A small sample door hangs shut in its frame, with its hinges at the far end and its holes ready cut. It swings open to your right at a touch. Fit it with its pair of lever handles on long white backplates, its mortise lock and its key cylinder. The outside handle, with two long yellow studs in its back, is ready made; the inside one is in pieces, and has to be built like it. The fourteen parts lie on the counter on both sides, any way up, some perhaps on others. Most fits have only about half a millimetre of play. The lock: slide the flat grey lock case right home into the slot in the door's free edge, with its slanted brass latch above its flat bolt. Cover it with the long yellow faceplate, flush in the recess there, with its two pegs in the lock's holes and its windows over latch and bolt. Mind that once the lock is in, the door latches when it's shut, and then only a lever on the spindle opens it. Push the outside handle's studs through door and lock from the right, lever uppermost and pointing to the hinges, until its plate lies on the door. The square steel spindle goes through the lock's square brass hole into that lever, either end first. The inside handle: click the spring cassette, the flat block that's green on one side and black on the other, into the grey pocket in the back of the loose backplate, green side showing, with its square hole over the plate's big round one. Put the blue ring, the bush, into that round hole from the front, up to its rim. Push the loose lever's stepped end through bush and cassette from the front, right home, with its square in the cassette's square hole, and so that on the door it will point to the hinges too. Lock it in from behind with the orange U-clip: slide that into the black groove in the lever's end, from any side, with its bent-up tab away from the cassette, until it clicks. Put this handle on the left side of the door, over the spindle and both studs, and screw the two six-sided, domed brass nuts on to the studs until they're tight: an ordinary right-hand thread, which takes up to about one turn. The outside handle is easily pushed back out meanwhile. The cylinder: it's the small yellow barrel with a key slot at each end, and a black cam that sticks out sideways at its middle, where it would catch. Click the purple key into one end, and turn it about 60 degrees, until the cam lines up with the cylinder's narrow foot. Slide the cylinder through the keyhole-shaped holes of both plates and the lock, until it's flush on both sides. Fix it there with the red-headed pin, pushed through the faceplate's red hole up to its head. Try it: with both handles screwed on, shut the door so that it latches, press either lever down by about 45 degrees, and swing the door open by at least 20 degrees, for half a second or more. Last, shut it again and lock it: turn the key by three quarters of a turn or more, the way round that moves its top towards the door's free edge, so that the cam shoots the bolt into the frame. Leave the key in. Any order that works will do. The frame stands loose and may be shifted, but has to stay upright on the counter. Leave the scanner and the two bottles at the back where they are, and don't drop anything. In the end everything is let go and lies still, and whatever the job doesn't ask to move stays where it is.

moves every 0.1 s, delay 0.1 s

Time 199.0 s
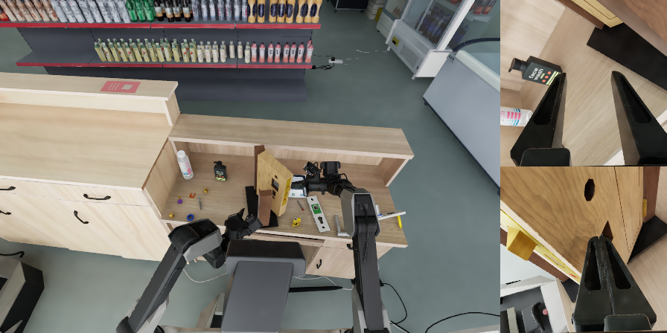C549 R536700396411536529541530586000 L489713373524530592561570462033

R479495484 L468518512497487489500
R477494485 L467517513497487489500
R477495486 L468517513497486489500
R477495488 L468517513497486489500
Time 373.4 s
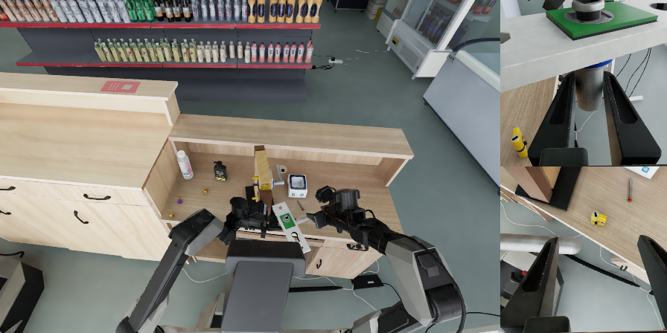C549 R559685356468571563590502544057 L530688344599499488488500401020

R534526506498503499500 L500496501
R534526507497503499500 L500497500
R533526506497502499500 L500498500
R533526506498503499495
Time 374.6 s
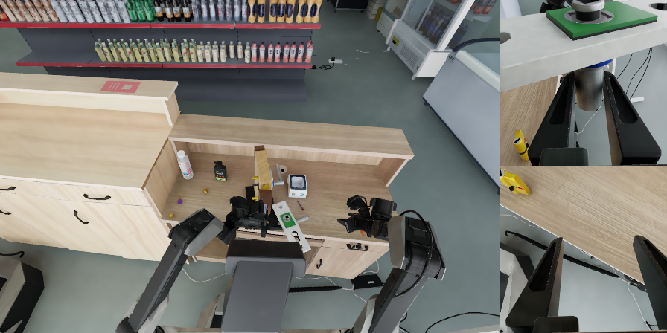C549 R594709363473573562592500540052 L530687345599499488488501401020

R532526506498502501495
R532527506498502501495
R531527506
R531528505498502500500
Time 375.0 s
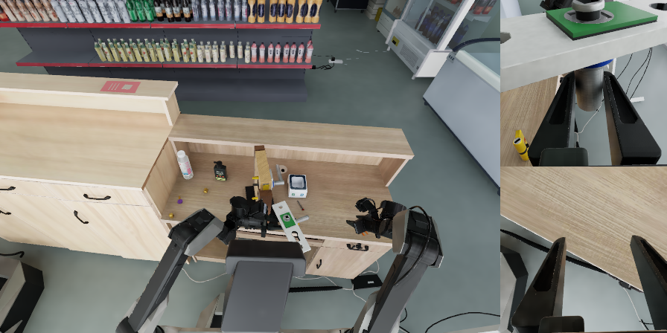C549 R606717365474574562592500539048 L530687345599499488488501401020

R532528505
R531527505
R530529502499502500500
R528531500
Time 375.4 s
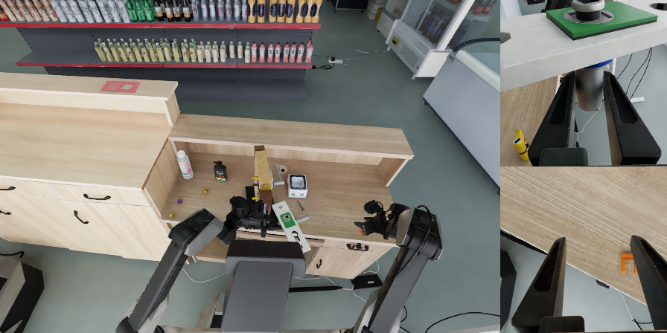C549 R618725367475574562593499538048 L530687345599499488488501401020

R525530498500502501500
R517522499
R513519497500501501494
R511517498501500501494
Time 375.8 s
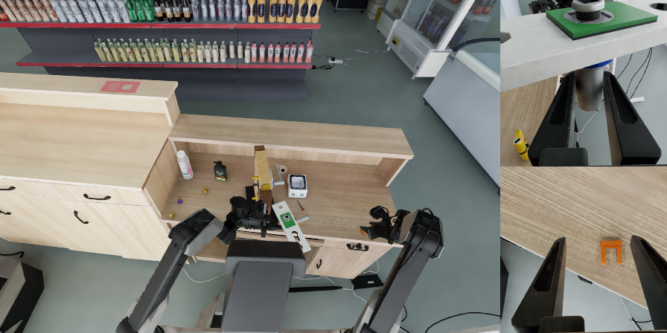C549 R626734366476573564593499536044 L530687345599499488488501401020

R512516498
R510515498
R507512498500501500500
R505510498
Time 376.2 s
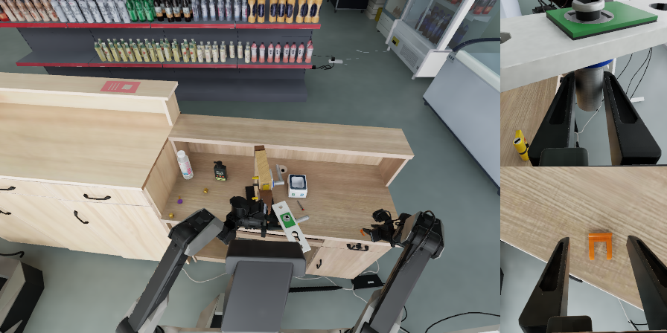C549 R629738366477573564593499535043 L530687345599499488488501401020

R505509498
R505509498
R505508499501500501500
R504508499
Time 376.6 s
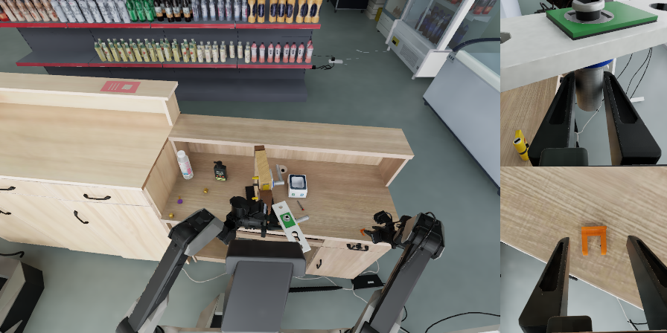C549 R631740365476572565594499535043 L530687345599499488488501401020

R503506499
R501504500
hold
hold
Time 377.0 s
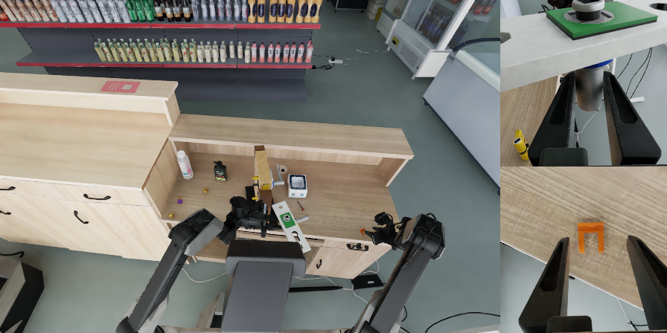C549 R632742365477572565594499535043 L530687345599499488488501401020

hold
R496507505
R493512509
R492512507
R492512505500499501500
R494511506
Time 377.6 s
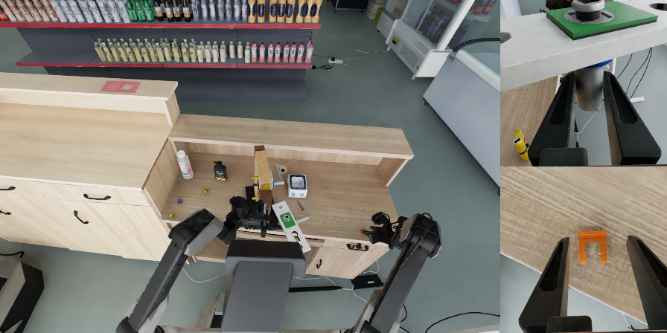C549 R630745368476571566594499535043 L530687345599499488488501401020

R495511505
R495509504
R496508503
R496508503
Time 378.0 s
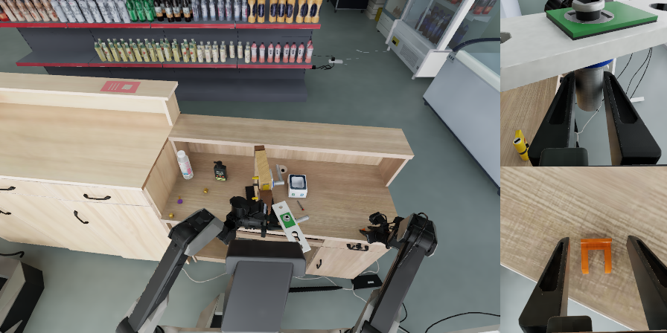C549 R629748369476571566593499535043 L530687345599499488488501401020

R497509503
R497509503
R498506502
R498503501
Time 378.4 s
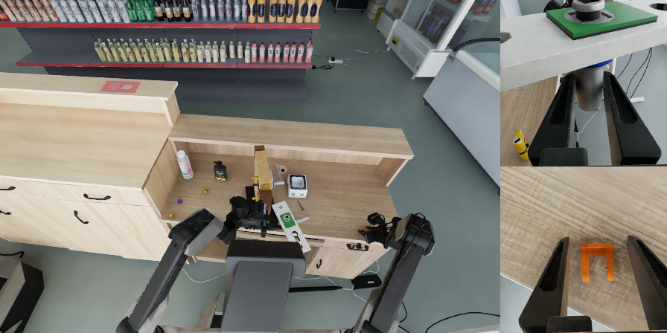C549 R629750370476571566593499536043 L530687345599499488488501401020

R499501501501500500479
R499501500501500500479
R498502499500500500489
R498502499
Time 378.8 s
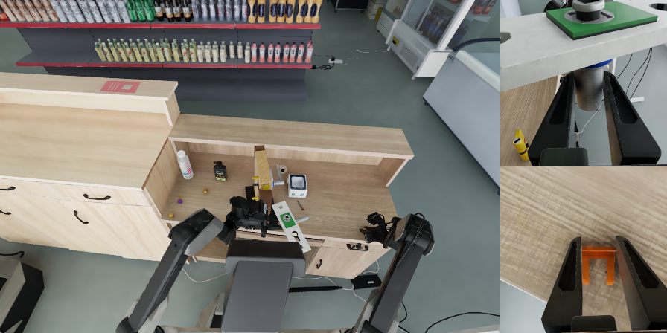C549 R629750370476570567593498536025 L530687345599499488488501401020

R498501499
R498501499
R498501499499500501476
R499501499499500500476
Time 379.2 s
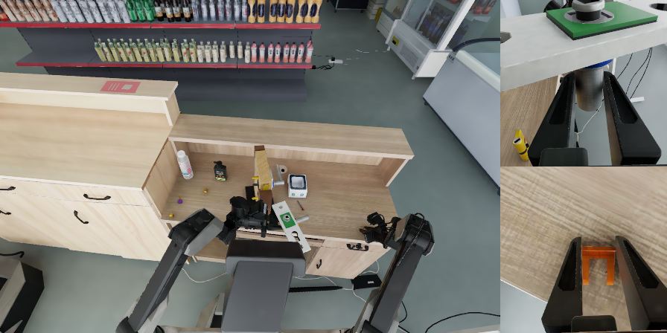C549 R629750370476570567593498536024 L530687345599499488488501401020

R499501499499500500477
hold
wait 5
R500486499
R501472498
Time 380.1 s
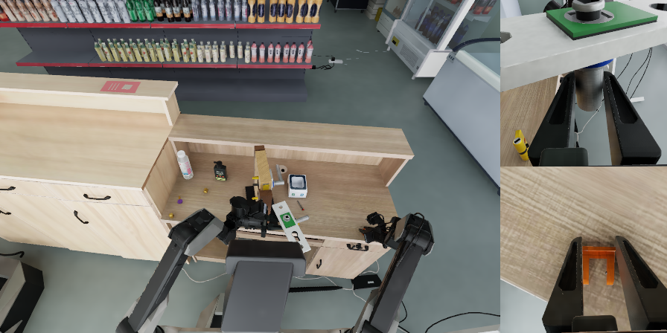C549 R628750369475572565594500535024 L530687345599499488488501401020

R492455507500500499490
R485441517502500497490
R475438523502499497490
R470440523501499497490
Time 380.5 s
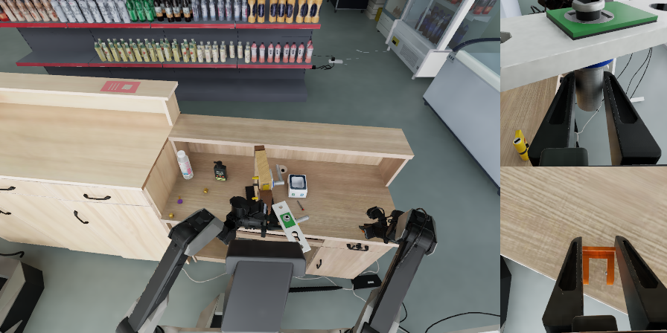C549 R620734371476577559594504533024 L530687345599499488488501401020

R467442521501500497490
R464443519502500497490
R459447512503500497490
R456451507504500498490
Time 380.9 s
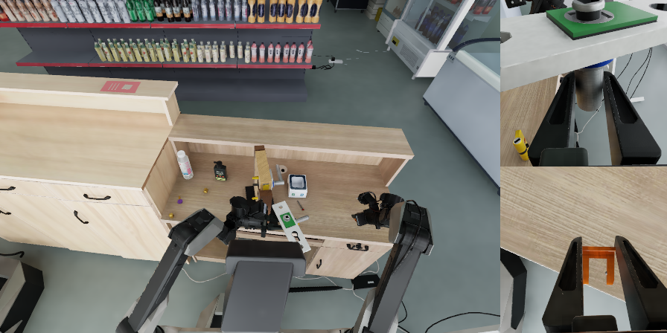C549 R606718375480580557595503530024 L530687345599499488488501401020

R453454501504500498490
R452455499504501498490
R451455498505500498490
R450454499506500498490
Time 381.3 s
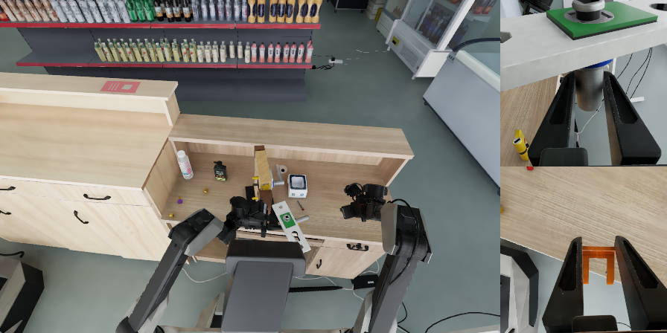C549 R589705374485581557597500526024 L530687345599499488488501401020

R450455498506501499490
R449455498505500500490
R449455498505500500490
R448455499506500500490
